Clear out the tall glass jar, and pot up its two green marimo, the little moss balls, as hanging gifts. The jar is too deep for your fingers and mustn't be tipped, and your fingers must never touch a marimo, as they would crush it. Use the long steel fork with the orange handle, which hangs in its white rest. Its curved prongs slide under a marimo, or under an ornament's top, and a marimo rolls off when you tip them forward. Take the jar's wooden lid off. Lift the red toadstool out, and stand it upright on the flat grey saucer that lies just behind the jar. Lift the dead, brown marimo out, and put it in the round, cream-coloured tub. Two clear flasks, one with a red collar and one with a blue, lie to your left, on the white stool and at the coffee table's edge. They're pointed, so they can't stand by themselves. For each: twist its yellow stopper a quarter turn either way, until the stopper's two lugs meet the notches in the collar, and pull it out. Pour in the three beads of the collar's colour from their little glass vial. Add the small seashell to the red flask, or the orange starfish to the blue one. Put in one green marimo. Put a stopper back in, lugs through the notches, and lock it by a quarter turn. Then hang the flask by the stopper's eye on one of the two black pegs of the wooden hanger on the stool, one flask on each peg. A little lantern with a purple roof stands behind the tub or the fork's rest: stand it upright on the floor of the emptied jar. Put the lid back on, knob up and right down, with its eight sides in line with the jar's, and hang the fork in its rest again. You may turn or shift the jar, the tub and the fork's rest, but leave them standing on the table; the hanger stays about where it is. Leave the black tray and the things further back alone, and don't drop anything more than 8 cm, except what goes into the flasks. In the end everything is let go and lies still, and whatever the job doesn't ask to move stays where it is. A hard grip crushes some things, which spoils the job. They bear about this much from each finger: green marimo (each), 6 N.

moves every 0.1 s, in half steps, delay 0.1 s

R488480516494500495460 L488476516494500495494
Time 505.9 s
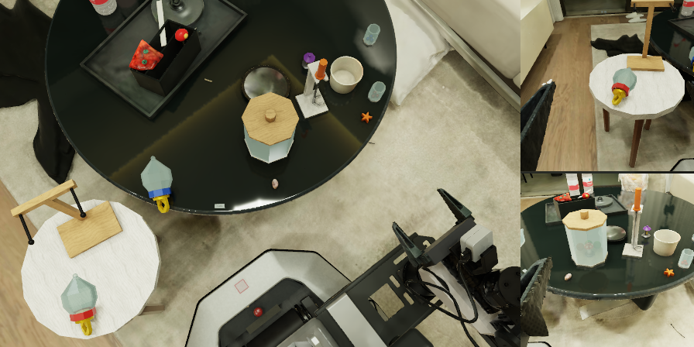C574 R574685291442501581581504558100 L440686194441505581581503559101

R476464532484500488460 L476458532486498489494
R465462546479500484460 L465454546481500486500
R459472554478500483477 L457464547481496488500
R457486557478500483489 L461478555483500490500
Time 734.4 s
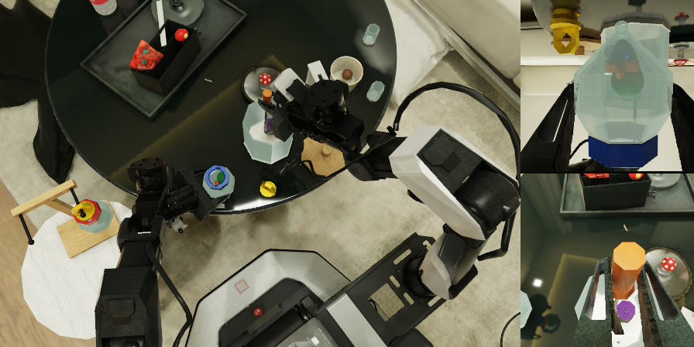C574 R507692347429540558563500577016 L484728314565557549439500580066

R500558497
R500546497
R496536492
R493530490
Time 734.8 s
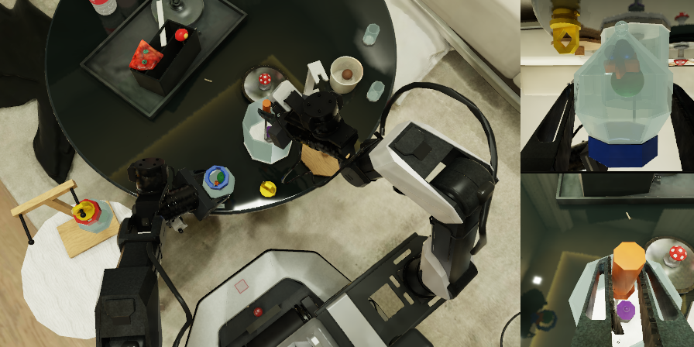C574 R507701347429541558563500577016 L484728314565557549439500580066

R484522478
R477512470
R479498469
R481482476
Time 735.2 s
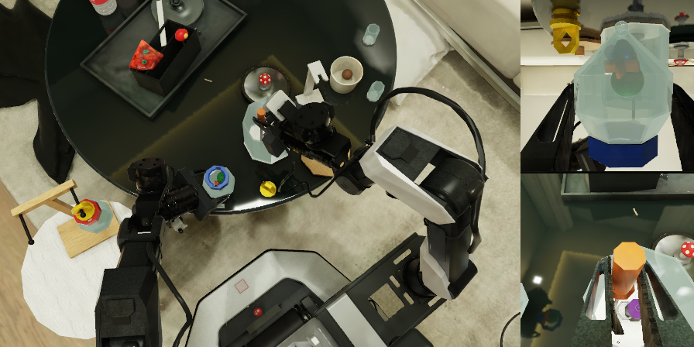C574 R503704343430541558563500577016 L484728314565557549439500580066

R491460488
R495440496
R501404506
R504380511
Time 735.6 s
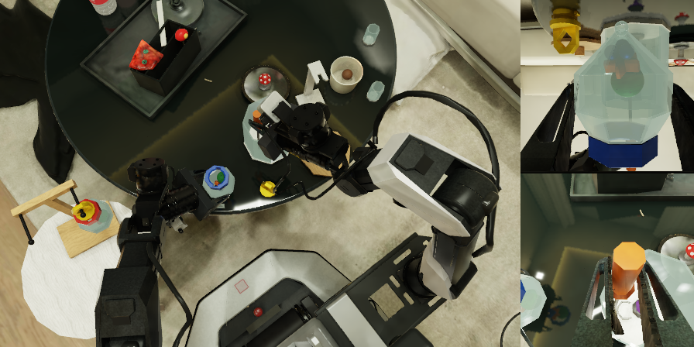C574 R502697340430544556563500578016 L484728314565557549439500580066

R508360513504500505490
R509356514505500506490
R507408510504500505490
R502460507
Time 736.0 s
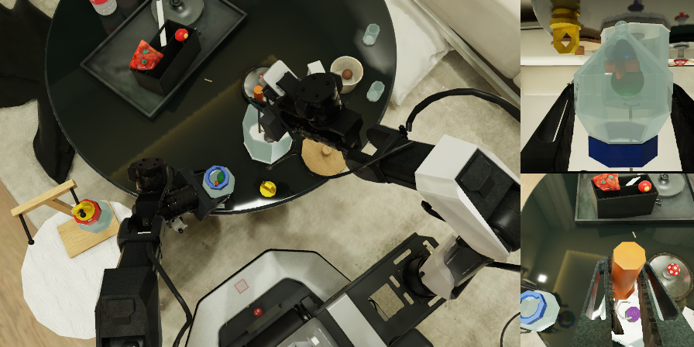C574 R503677341429543556563501578016 L484728314565557549439500580066

hold
R502508501
R502504501
R500504503
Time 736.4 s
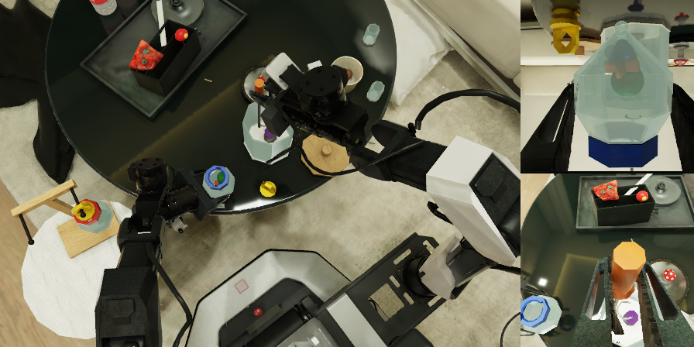C574 R503672342429541557563501578016 L484728314565557549439500580066

R500502503
hold
hold
hold
hold
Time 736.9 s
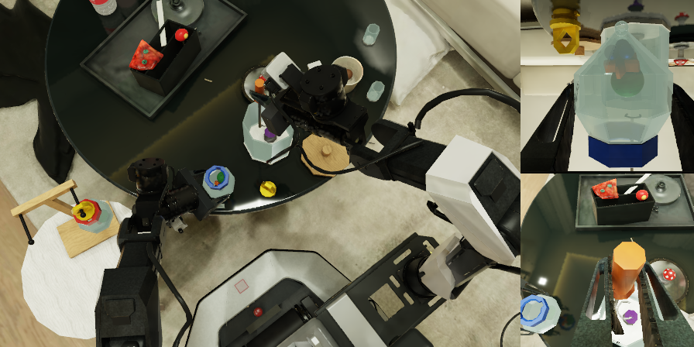C574 R503672342429541557563501578016 L484728314565557549439500580066

R522482494501506498490
R543464490500510500490
R564466488502516501490
R576480492503518502490
R578510499500520500490
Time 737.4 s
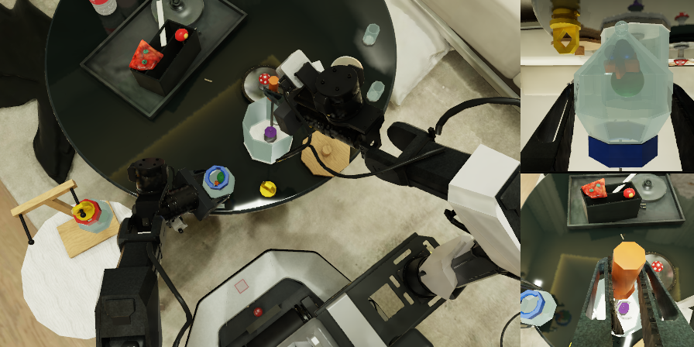C574 R511668341433542562568500573016 L484728314565557549439500580066

R577522508499522502490
R571532516499524502490
R567538521500524500490
R559546525500522500490
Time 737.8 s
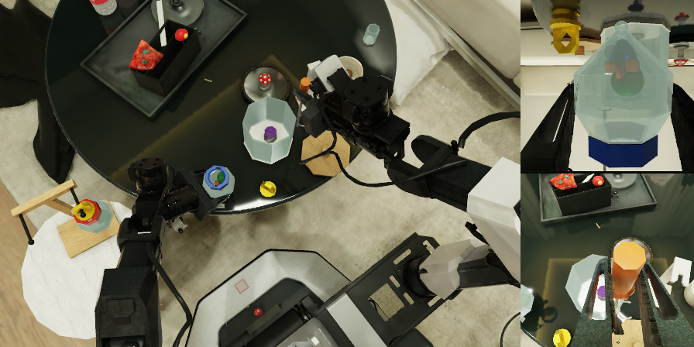C574 R525672343443541571578500563016 L484728314565557549439500580066

R554552528500520500490
R547558533498520499490
R545566537497520498490
R537568538497518498490
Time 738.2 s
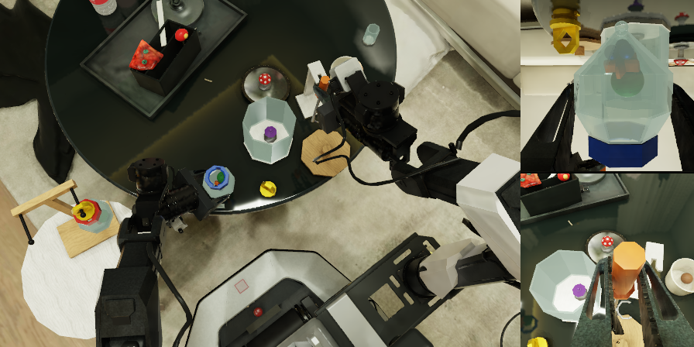C574 R534680349452540578585500552016 L484728314565557549439500580066

R533570540496518499490
R524572541496518499490
R520570540497516498490
R511552526497510498490
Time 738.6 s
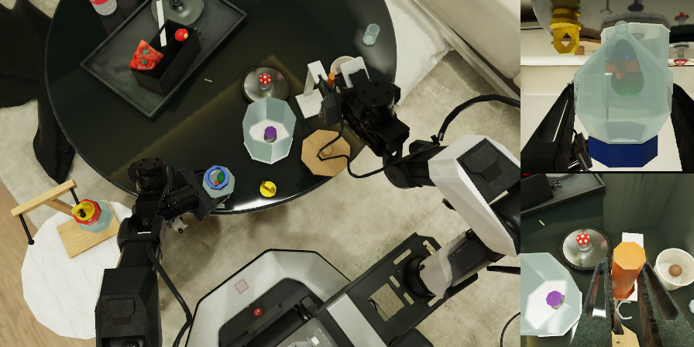C574 R539690356460540583590500543016 L484728314565557549439500580066

R506542522496508499490
R503534522499506502490
R503534522500506500490
R504532518
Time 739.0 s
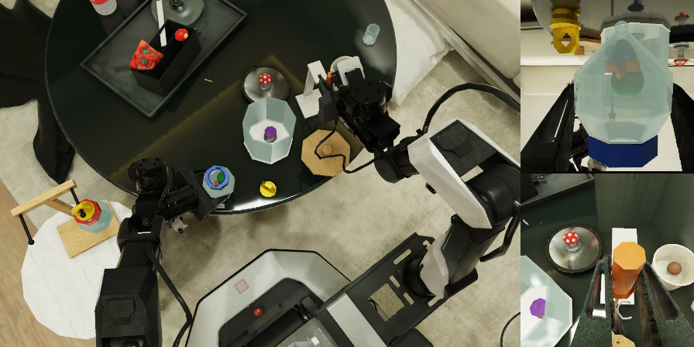C574 R540698362465541584592500538016 L484728314565557549439500580066

R503524512498504499490
R502516511
R499512512
R499508514
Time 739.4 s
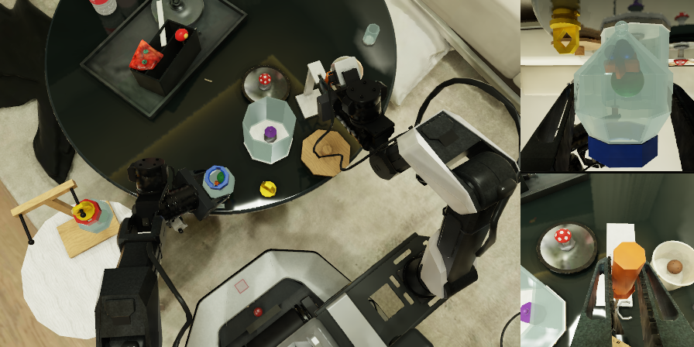C574 R540703365467542585593500537016 L484728314565557549439500580066

R499510514500504500490
R499508514
R497506510
R498504506
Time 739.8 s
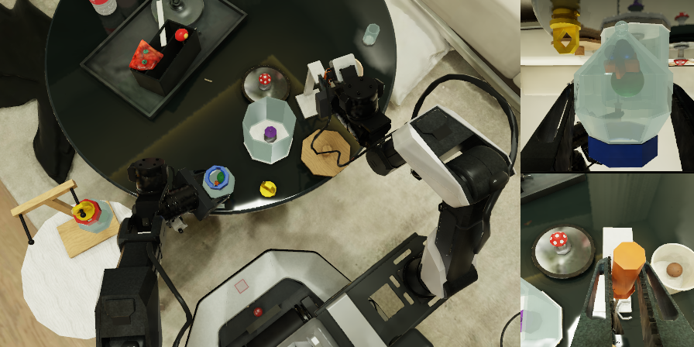C574 R540704367468542585594500535016 L484728314565557549439500580066

hold
hold
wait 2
R498500509
R494502518
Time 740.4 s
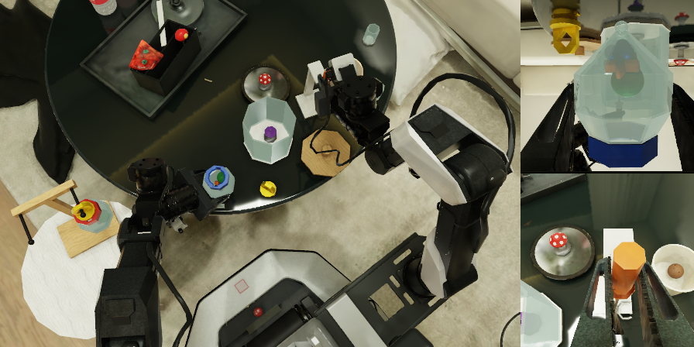C574 R540705368468541585594500535016 L484728314565557549439500580066

R493504522
R493504520
R494504515
R494502515
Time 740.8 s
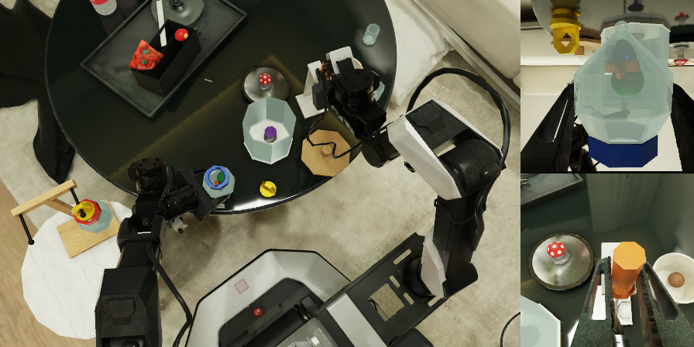C574 R539704372469541586594500534016 L484728314565557549439500580066

R494504515
R496504512
R496508505
R499510502
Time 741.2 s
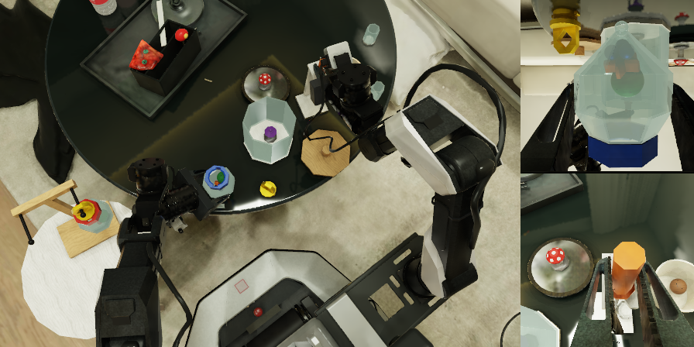C574 R538705374469541586594500534016 L484728314565557549439500580066

R499508502498500499525
R500504500500500500525
R498502499500500500519
R500504497
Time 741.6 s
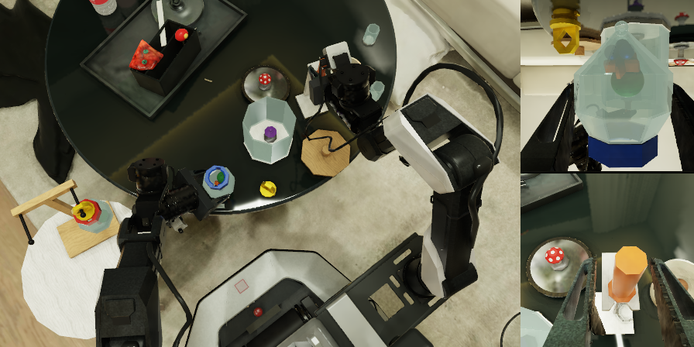C574 R538705375469541586594500534038 L484728314565557549439500580066

R500506497
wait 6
R509488474 L498502499504496508490
R517478450 L498504499506492515490
R512476434495494496491 L501502498507490518490
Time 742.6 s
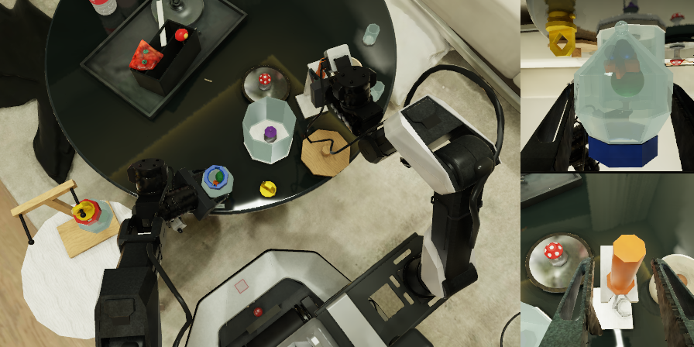C574 R539706372469542585594500534039 L483728315562559552437497578066

R501482428490488493491 L508502499507492518490
R491496428486484489494 L508502499510492517490
R484504428482482487500 L506502499510492517490
R479512432481482486500 L505502496508492519490
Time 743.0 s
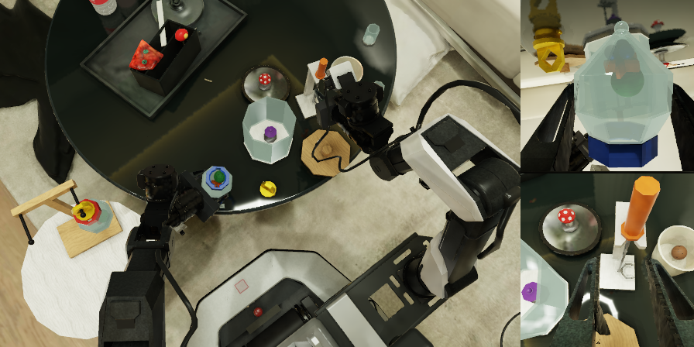C574 R540706359466551579591497541031 L483729315550563559433485573066

R476514432482482484500 L505504496507492518490
R472516434482480484500 L506502499508492519490
R467516437482480487500 L506502499508492519490
R465518441482480487500 L507500498506496509490
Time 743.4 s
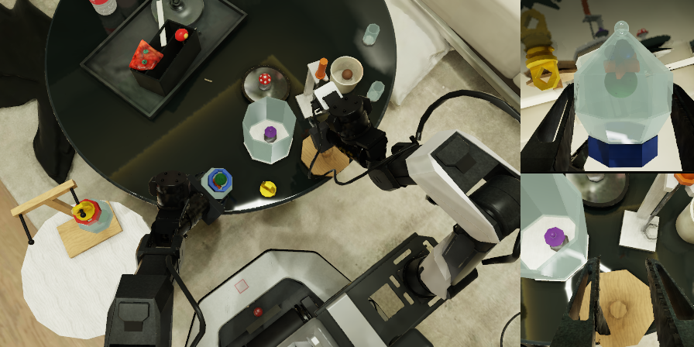C574 R536710347465564568586494551031 L482731315539566564431475568066

R465522441481480486500 L508496499
R462524444479480484500 L502496501
R460526447479480484500 L502496501
R456530449479480484500 L502496501
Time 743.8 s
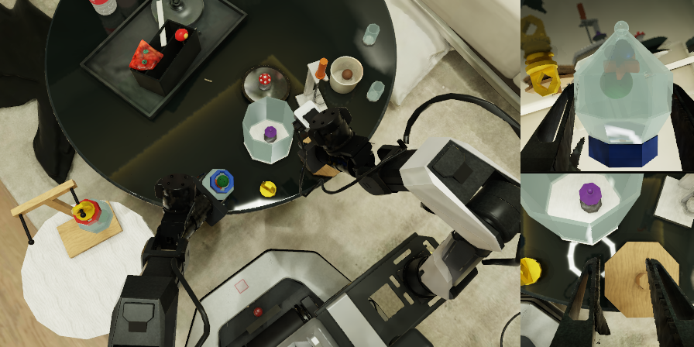C574 R530716334465578552577493563031 L483731315535566566431470566066

R456536449479480484500 L502496501
R453538452479480484500
R454538455479480484500
R468524473487488490500
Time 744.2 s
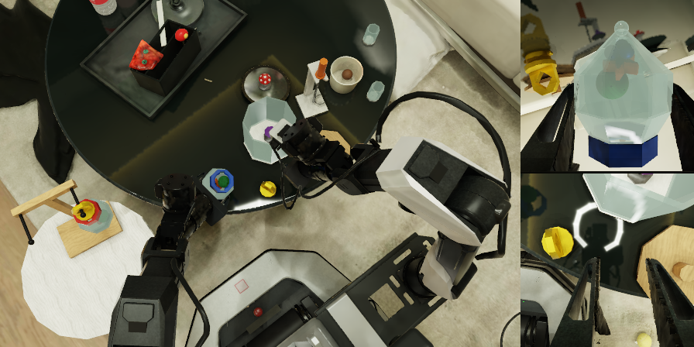C574 R522722324468588535567495574031 L483731315535566567431470566066

R471522478489490492500
R470524477489488492500
R465524476489488492500
R478518486492492494500
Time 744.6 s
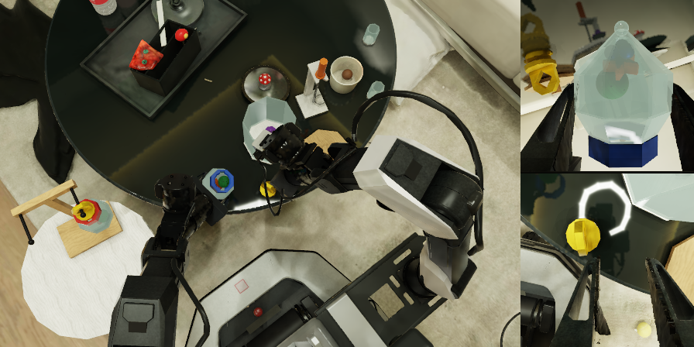C574 R517727320471592526562497579031 L483731315535566567431470566066

R482512491494494495500
R480512493494494495500
R479512492495494496500
R483512492495494496500
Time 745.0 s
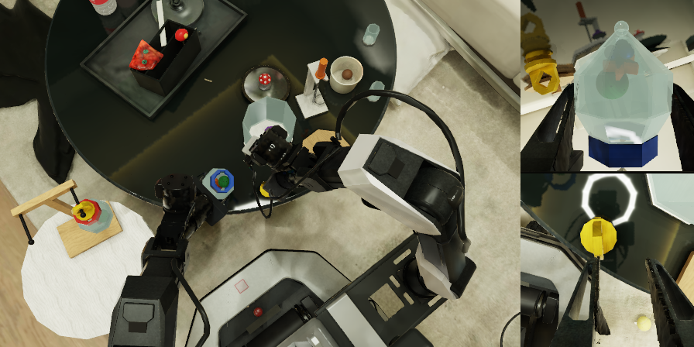C574 R514730317475595520558498582031 L483731315535566567431470566066

R485510494497494498500
R484508495497496498500
R485508494497496498500
R485508494497496498500
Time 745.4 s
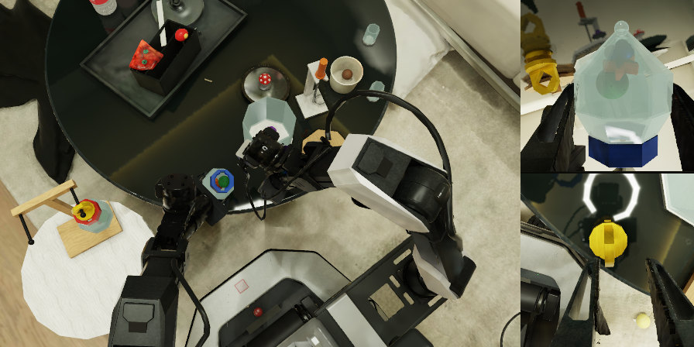C574 R511732316477596517555499583031 L483731315535566567431470566066

R491504496
R494500498
R497498500
R494498501
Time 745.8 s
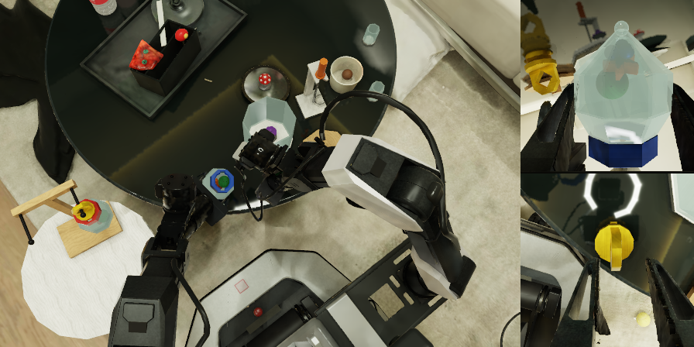C574 R510733315478596515555499584031 L483731315535566567431470566066

R494498501
R496498499
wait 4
R494524501
R490550500
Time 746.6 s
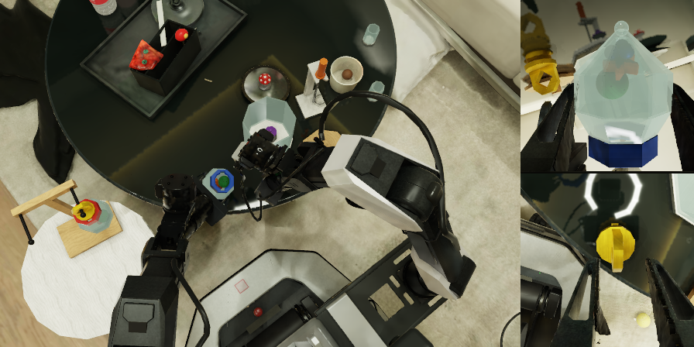C574 R510733315477596515554500584031 L483731315535566567431470566066

R497554498
R506544495
R507526498
R503514500
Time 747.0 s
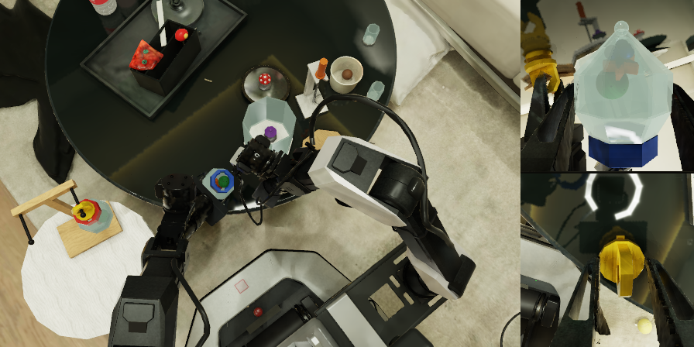C574 R508741315477596515554500584031 L483731315535566567431470566066

R503508500498500499470
R503506500498500499470
R503504500498500499483
R503502500500500500493
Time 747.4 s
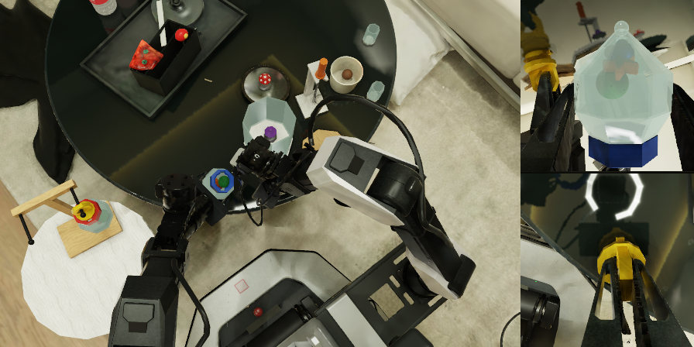C574 R508742315477596515554500584008 L483731315535566567431470566066

R503502500500500500493
R503502500500500500493
R500458500500504500493
R498414499499506502493
R479398502502520511493
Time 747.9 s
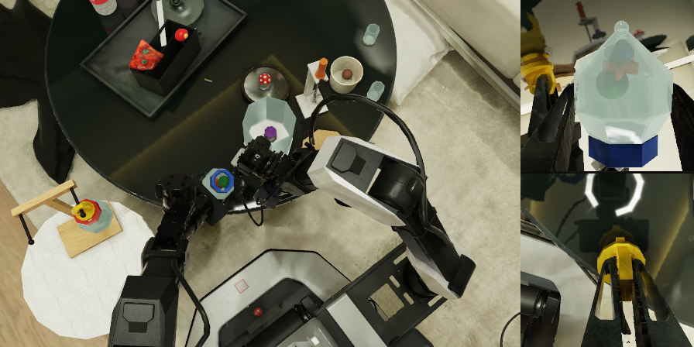C574 R509742314479597514554500584008 L483731315535566567431470566066

R463406502504532518493
R466428495502532517493
R473438492499532514493
R475442496501534516493
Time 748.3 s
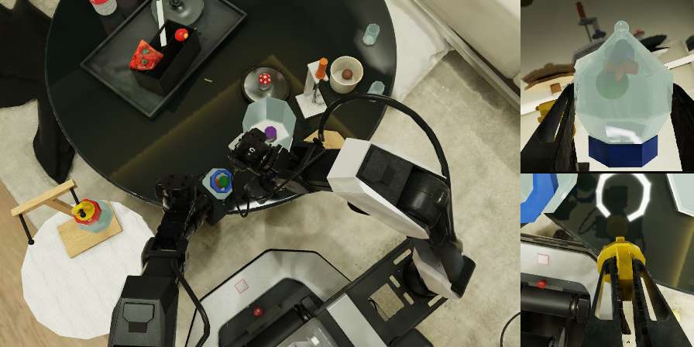C574 R506726314475595517569505572008 L483731315535566567431470566066

R477444498501534516493
R477452498501534516493
R477456498501534516493
R474460498502534514493
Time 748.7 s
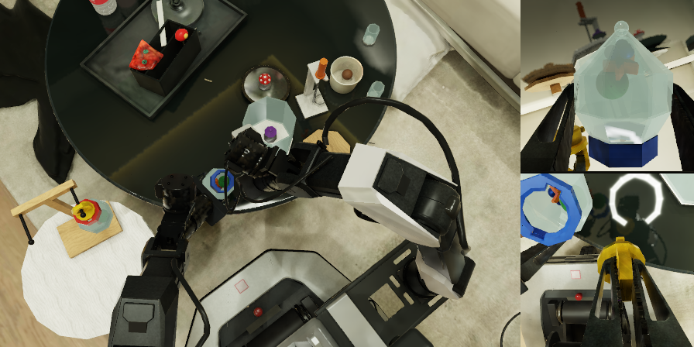C574 R502717313471593522584513552008 L483731315535566567431470566066

R472460497502534514493
R467464497501534516493
R466468499499534514493
R464474501500532513493
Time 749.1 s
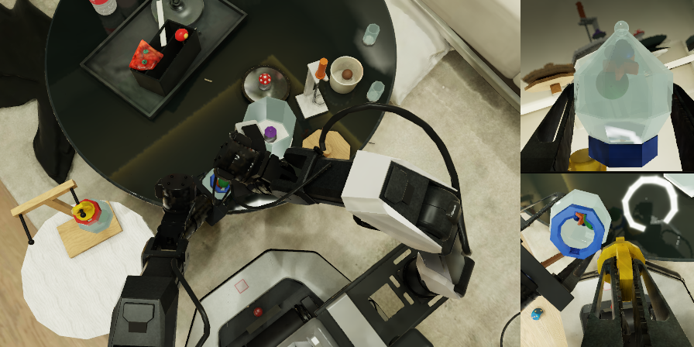C574 R497710313469590530594523526008 L483731315535566567431470566066

R467482500502526511493
R472486501500520510493
R484490501501512506493
R489500502500506503493
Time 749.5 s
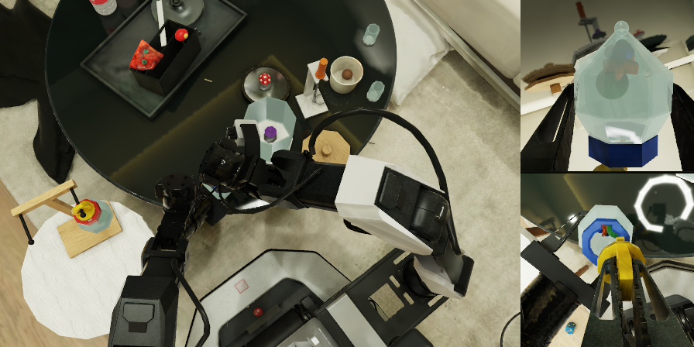C574 R492707313469588535595530510008 L483731315535566567431470566066

R489506502
R488510503500504503493
R486508502500506503493
R487508500500506503493
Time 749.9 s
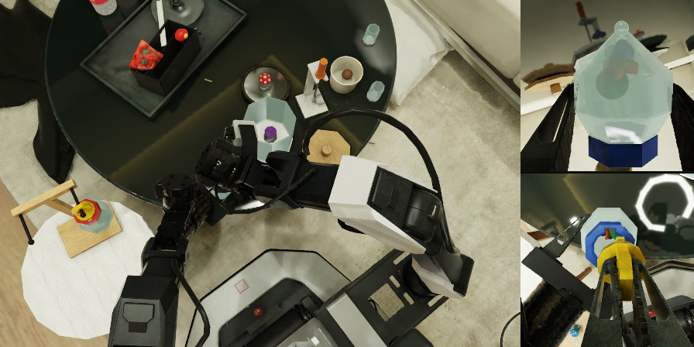C574 R490709313470589535595530507008 L483731315535566567431470566066

R489506502
R493500502
R496496502
R496494502
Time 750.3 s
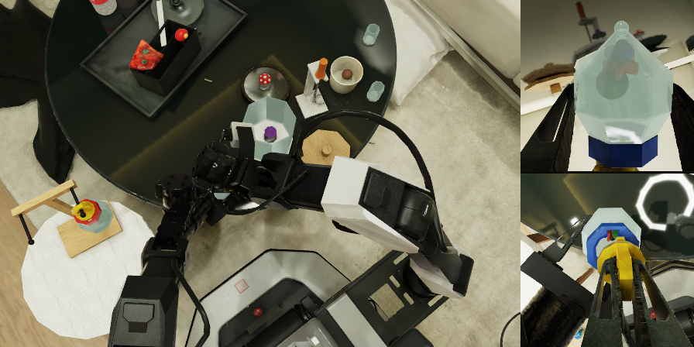C574 R489711313470589535595530505008 L483731315535566567431470566066

R496494502
R497494500
R497496500
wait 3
R496500499502500501493
R491504498
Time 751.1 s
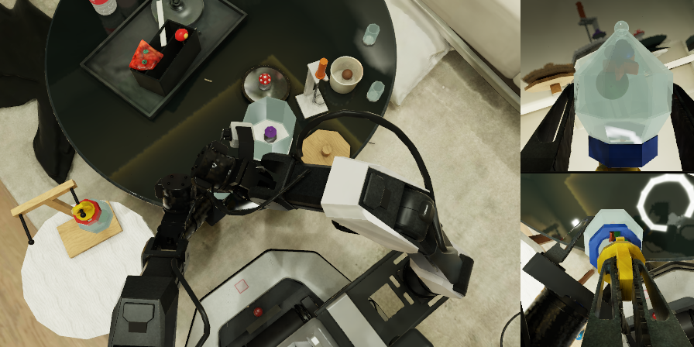C574 R489710313470588536595531505008 L483731315535566567431470566066

R491512498
R494518501
R496520502
R499520502
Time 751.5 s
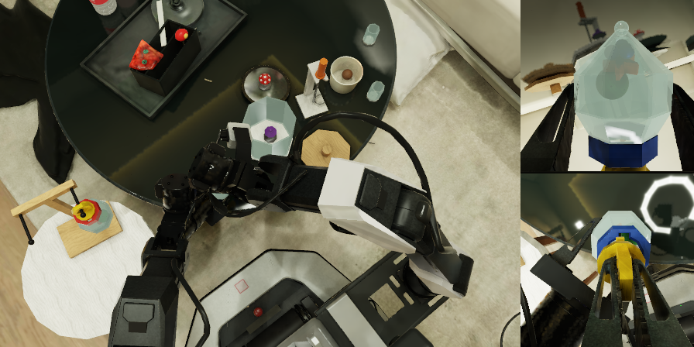C574 R487711313468587537595532505008 L483731315535566567431470566066

R500518500504488498493
R500516500508478496493
R500514500501496498493 L504496501
R500514500493518502493 L506494502
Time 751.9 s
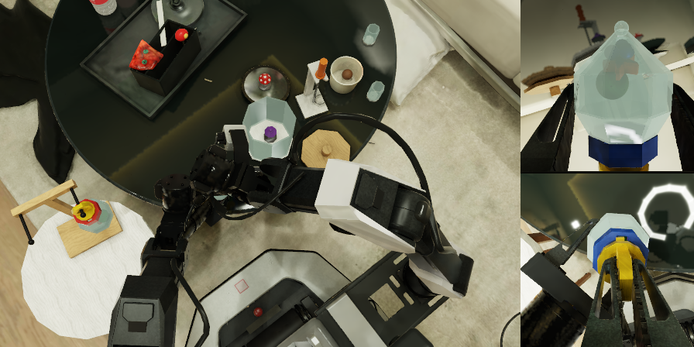C574 R487713314467587538594531513008 L483731314534566567431470565066

R499514502490526503493 L503494502
R497512500490526500493
R496512499498504499493
R493516500505480496493
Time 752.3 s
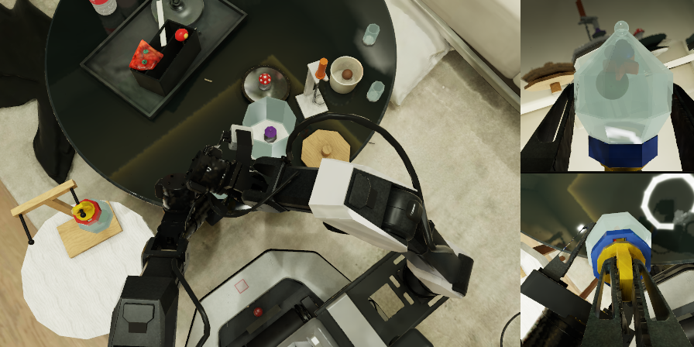C574 R487715314471588537594533496008 L483730315535565567431470566066

R496512499504482498493
R500510500 L506498499
R501506498 L504496501
R500506497 L504496501
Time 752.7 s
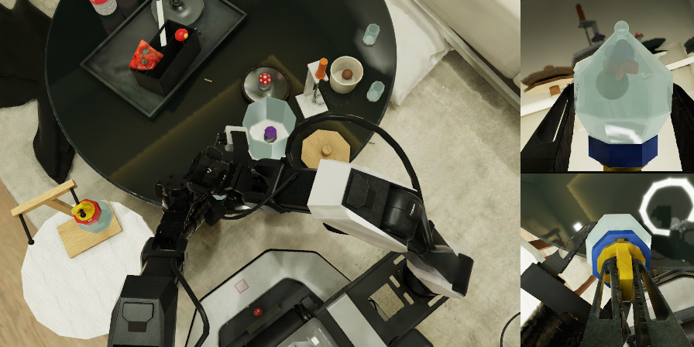C574 R486715314469587538595532505008 L482731315534566567430470565066

R498506499 L504496501
R500508500 L504496501
R500506500 L502496501
R500506500 L503496502
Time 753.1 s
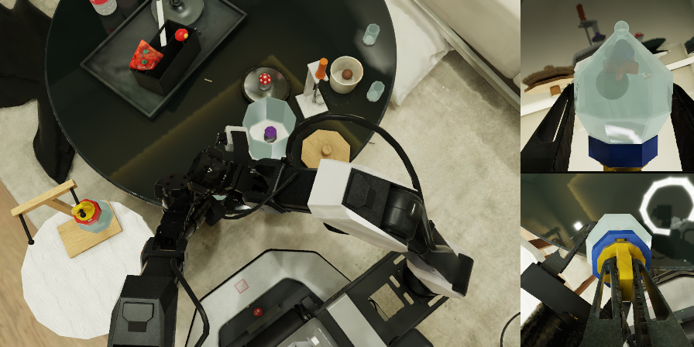C574 R486716314469587537595532506008 L482732315534566566431470566066

R500504500 L503494502
R500504500 L503496502
R498504499504486498493 L503496502
R498504499510470497493 L503494502
R501502498512466497493 L504494501
R503500500512466497493 L504492501
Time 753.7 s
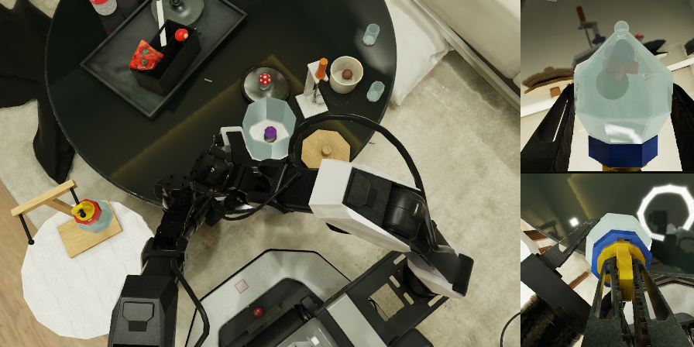C574 R485716314466587537594530517008 L482732314534567566430470565066

R503500500511466496493 L504494501
R501502498511466496493 L503494502
R503502500511466496493 L502494501
R503502500511466496493 L502496501
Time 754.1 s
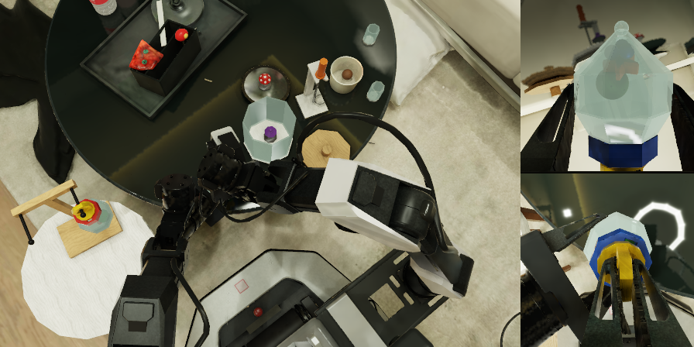C574 R485716314459584535587525542008 L483732315534566566431470566066

R503502500511466496493 L502496501
R503504500511466496493
R503504500511466496493
R503504500511466496493
